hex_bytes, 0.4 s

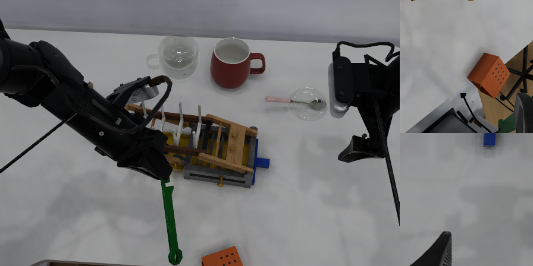R 242 529 345, -26 97 4, 13 -1 99, 99. L -57 511 259, 62 76 -20, 70 -65 -30, 5. Camera 694, 0 84 54, 100 0 0

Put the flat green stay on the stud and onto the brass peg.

8008008008008008000008417FC7E486C7FFB97FFF
